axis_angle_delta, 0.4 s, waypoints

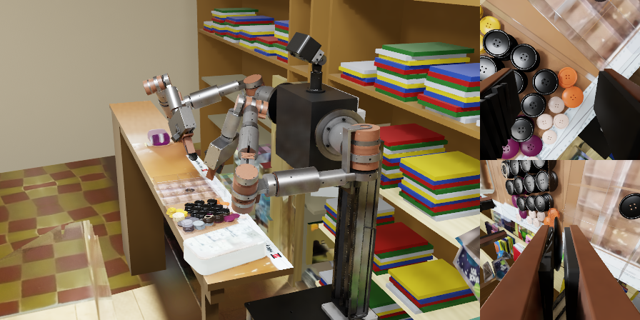R 405 -96 167, -13 59 -80, 13 -79 -60, 5. L 362 57 132, 20 -33 -92, -73 -68 9, 44. Camera 854 1680 797, -32 -88 -34, -94 34 0

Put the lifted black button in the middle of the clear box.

right position: 0.5 -2.8 -5.6; rotation: -0.85 -0.14 -0.51 14.8; gripper: 0.1
left position: -0.4 0.7 -5.2; rotation: 0.44 0.44 0.78 27.6; gripper: 4.3
